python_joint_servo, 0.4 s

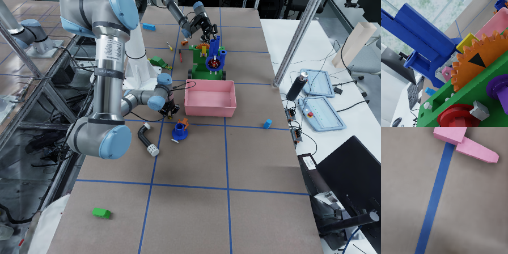R joints 18 -98 117 -66 102 -28, 244 -362 20, 0 0 -100, 97 25 0, 20. L joints -39 -110 -85 -188 -103 31, 505 146 234, 37 -86 -34, -65 1 -76, 45. Camera 420 -1132 1012, -3 57 -82, 100 5 0
right.servo_j([0.318, -1.705, 2.041, -1.150, 1.782, -0.483])
right.gripper.move(0.020)
left.servo_j([-0.680, -1.928, -1.479, -3.282, -1.795, 0.538])
left.gripper.move(0.045)

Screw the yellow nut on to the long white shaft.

right.servo_j([0.328, -1.720, 2.087, -1.182, 1.789, -0.490])
right.gripper.move(0.000)
